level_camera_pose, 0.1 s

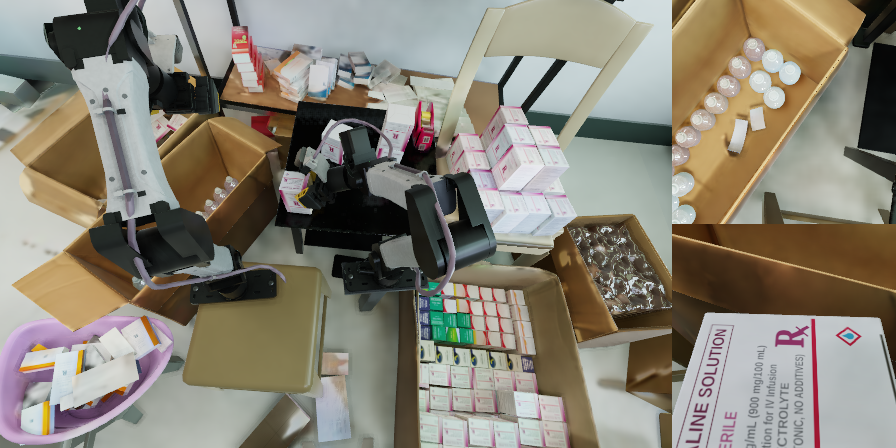R -54 692 414, -84 53 9, 15 8 99, 53. L -273 475 457, -2 88 47, 100 -2 9, 94. Camera 790, 4 91 41, 100 -4 0
R486673353416553509515508599053 L432619364498588547600498509094

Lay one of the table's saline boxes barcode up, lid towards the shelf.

R486668359427565524534504594012
